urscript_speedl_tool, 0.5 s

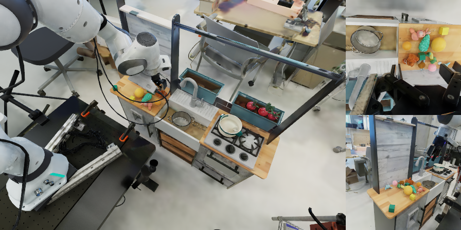R -100 694 614, -2 98 22, -87 -13 48, 88. Camera 926, 0 85 53, 100 0 0

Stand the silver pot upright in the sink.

speedl(in_tool([-0.001, -0.002, 0.002, 0.00, 0.00, 0.00]), a=5)
rq_move(0)
